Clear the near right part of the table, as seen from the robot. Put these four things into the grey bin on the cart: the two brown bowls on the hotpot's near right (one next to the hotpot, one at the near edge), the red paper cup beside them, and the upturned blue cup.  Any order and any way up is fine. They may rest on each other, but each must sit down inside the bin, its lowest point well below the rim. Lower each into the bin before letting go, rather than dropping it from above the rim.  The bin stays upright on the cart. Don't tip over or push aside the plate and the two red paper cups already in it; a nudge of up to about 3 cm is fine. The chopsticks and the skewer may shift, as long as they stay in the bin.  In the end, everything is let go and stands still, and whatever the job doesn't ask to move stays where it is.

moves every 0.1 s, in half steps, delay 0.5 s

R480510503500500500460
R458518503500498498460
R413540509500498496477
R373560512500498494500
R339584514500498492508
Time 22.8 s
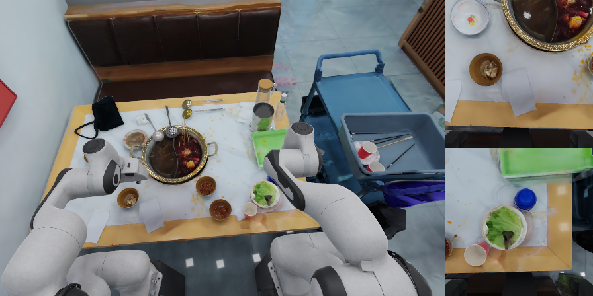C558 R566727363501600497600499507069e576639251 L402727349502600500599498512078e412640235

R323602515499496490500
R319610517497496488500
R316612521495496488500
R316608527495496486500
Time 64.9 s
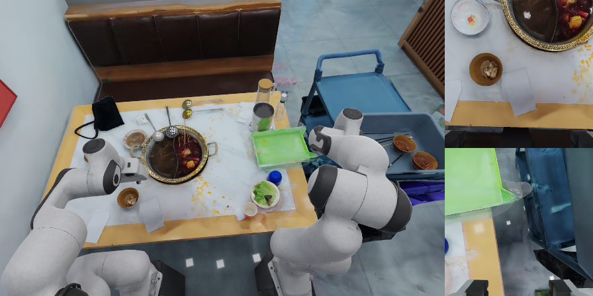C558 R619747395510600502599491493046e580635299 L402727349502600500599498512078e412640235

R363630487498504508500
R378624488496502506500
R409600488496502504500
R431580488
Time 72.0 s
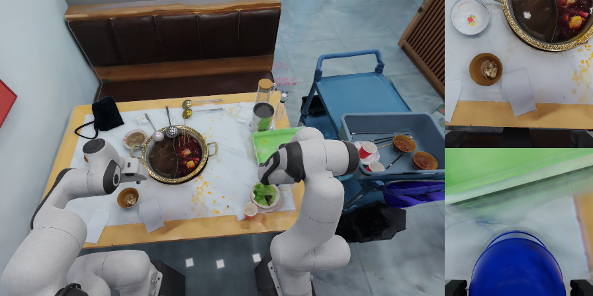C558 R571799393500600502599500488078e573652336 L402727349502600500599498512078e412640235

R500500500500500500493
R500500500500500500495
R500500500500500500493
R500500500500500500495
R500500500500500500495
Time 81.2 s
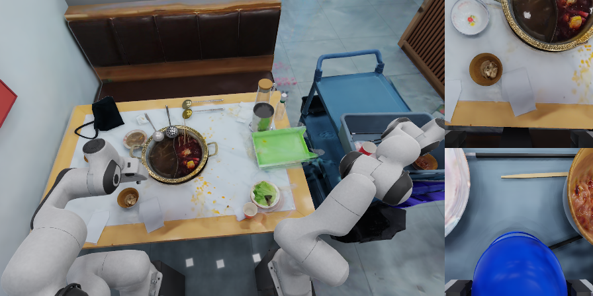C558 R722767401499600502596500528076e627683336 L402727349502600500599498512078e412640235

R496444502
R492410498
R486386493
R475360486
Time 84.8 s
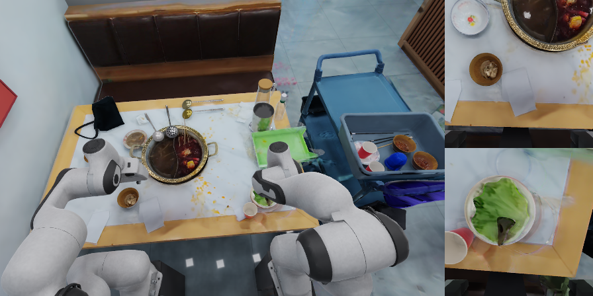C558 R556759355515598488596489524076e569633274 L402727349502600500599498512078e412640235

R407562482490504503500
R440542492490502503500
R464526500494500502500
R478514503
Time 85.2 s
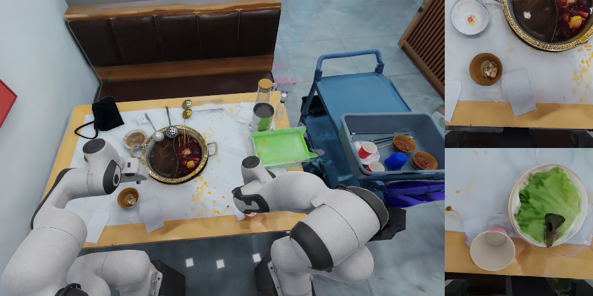C558 R533772347517598487596487524076e564634287 L402727349502600500599498512078e412640235

R486508503
R488506501
R488508499
R490508499
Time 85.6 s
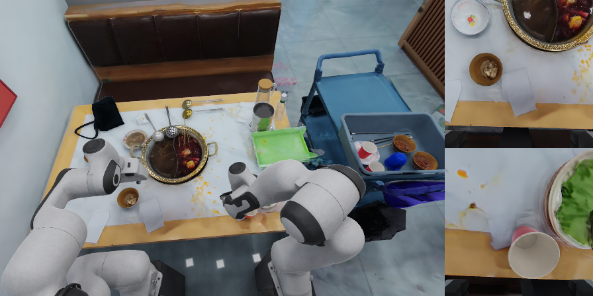C558 R525778345515598484597489523076e561635296 L402727349502600500599498512078e412640235

R492508500
R494506500
R498504502
hold
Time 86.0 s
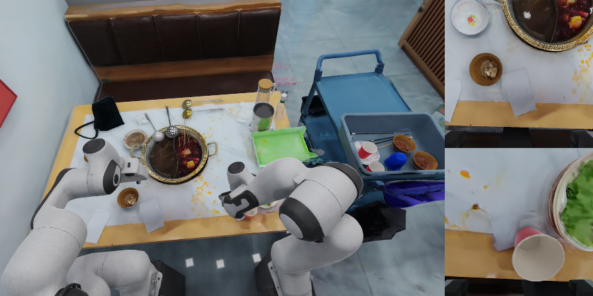C558 R524778345515598484597489523076e561635298 L402727349502600500599498512078e412640235

hold
R504498502
R504498502
R504498500
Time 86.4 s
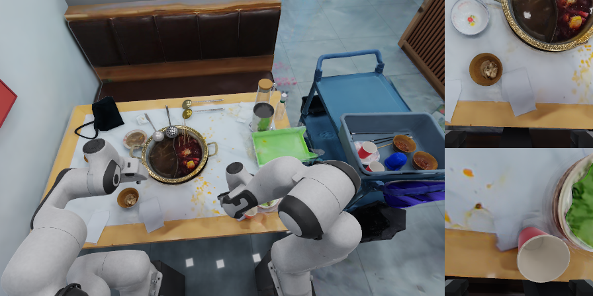C558 R523779345515597483597489523076e560635300 L402727349502600500599498512078e412640235

hold
hold
hold
R504520496500500500460
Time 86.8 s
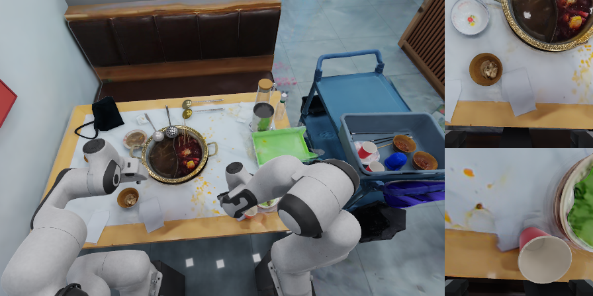C558 R523779345515597483597489523076e560636300 L402727349502600500599498512078e412640235

R506542492500500500460
R511574485498502500468
R514600475496502500490
R516602473494504502508
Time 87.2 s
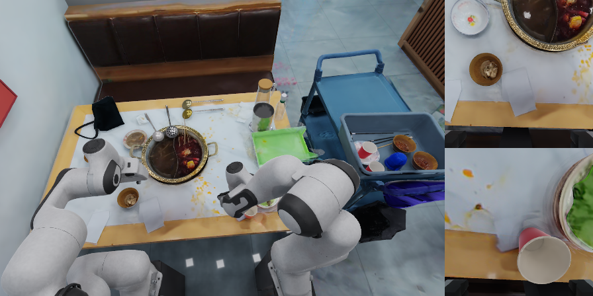C558 R523779345515597483597489523076e560636301 L402727349502600500599498512078e412640235

R516594475492504501500
R509564483494502502500
R502534492
R496512502
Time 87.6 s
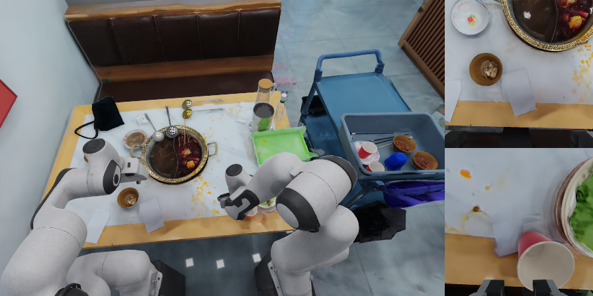C558 R523785345516598486596488524027e559638308 L402727349502600500599498512078e412640235

R496502508
R498498508
R500500506
R500500504
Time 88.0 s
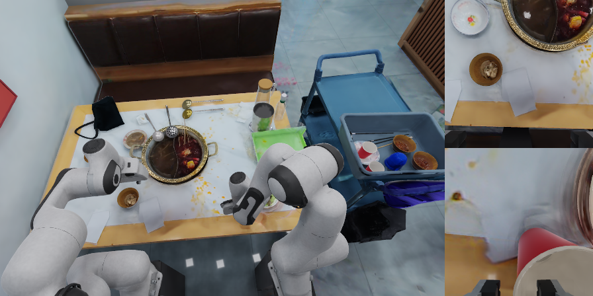C558 R526796341514597482597491523027e558643320 L402727349502600500599498512078e412640235

hold
hold
hold
hold
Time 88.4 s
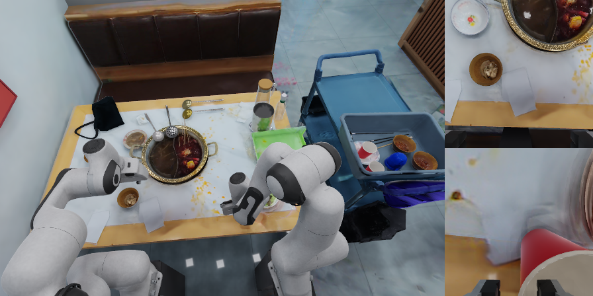C558 R525797342514597482597490523027e557644321 L402727349502600500599498512078e412640235

hold
R502498500500500498472
R502498500500500498472
R502498500500500498487
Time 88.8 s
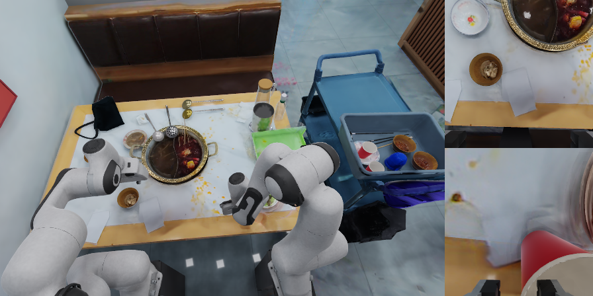C558 R525797342514597483597490523027e556644321 L402727349502600500599498512078e412640235

hold
hold
hold
R502480500
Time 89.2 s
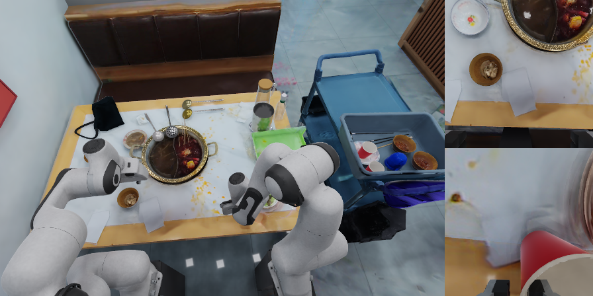C558 R525797342515597483597490523004e556644321 L402727349502600500599498512078e412640235

R502462500
R500424500
R502388498
R508354500
R518332499
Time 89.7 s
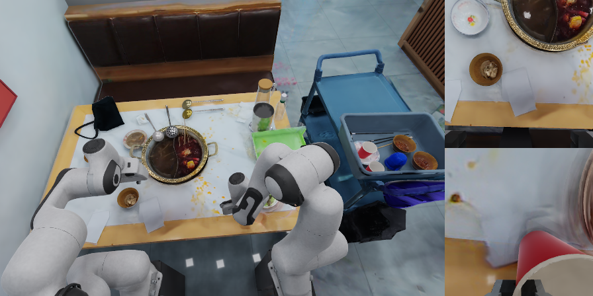C558 R525797342515597483597489523004e556644320 L402727349502600500599498512078e412640235

R526350496506496498496
R529376490506496500496
R527426484
R521466479
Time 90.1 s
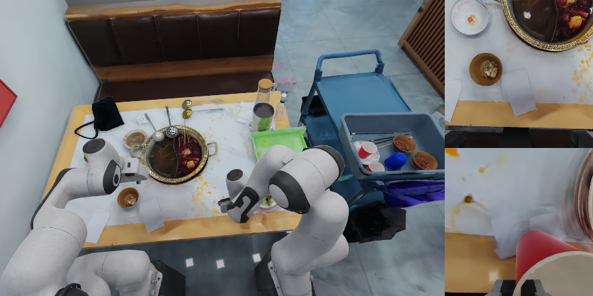C558 R522784343514597480597490522003e559638306 L402727349502600500599498512078e412640235

R517492477
R513504479
R511504481
R511504483
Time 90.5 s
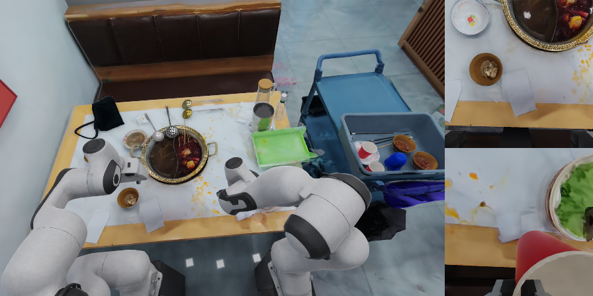C558 R523766345516597484597488522003e563633286 L402727349502600500599498512078e412640235

R509502485
R509498491
R504496496
R502494500
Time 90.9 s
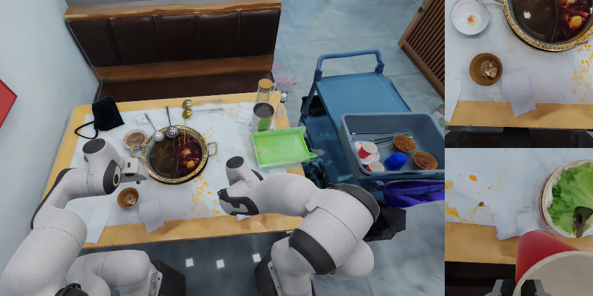C558 R524765344516597483597488522003e564633281 L402727349502600500599498512078e412640235

R502494500
hold
hold
hold
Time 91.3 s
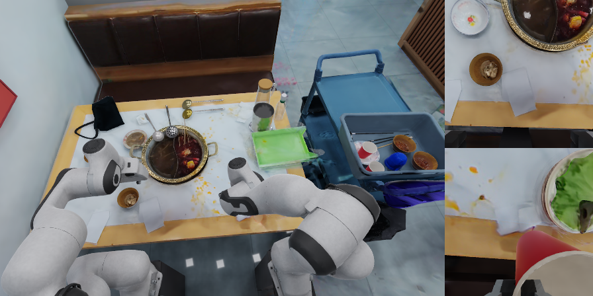C558 R525766342515597481597490523003e564633280 L402727349502600500599498512078e412640235

hold
hold
hold
R519494511500498500496
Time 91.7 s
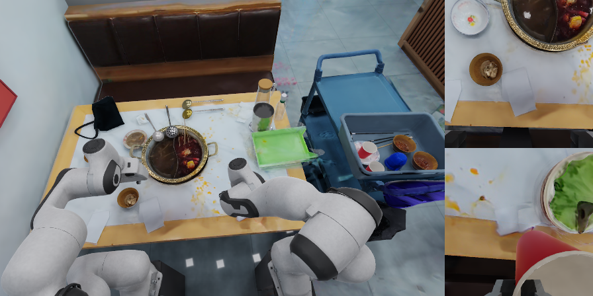C558 R525765342515597483597489523003e564633278 L402727349502600500599498512078e412640235

R539486518500496500496
R580468535500490500496
R615450549500486498496
R648434563502480498496
R668426569504474498496
R676422569506470498496
